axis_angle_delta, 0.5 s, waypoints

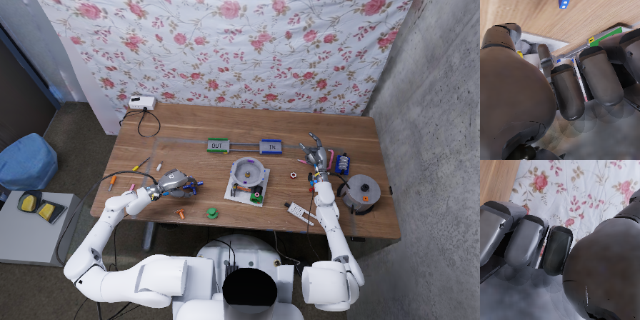R 658 -262 201, 56 83 8, -80 51 31, 94, tips -72 -111 227, -73 -228 226, -21 -142 134, -1 -145 130, 17 -145 120. L 431 240 89, 14 -37 -92, 90 -34 27, 27, tips -75 150 215, -76 187 216, -35 150 115, -15 151 116, 7 157 113. Camera -93 26 1264, 51 0 -86, 5 -100 2

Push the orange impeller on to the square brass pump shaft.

left position: -8.1 2.5 -2.3; rotation: 0.81 -0.43 -0.40 34.6; gripper: 2.8
